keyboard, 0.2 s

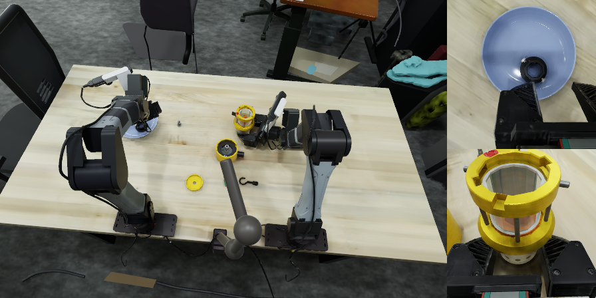R 98 820 572, -84 34 41, 44 0 90, 56. L -292 753 574, -24 83 50, 88 -3 48, 55. Camera 846, 2 87 50, 100 -2 0

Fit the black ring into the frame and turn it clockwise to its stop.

R> x41 L> a2 f6 w1 x1
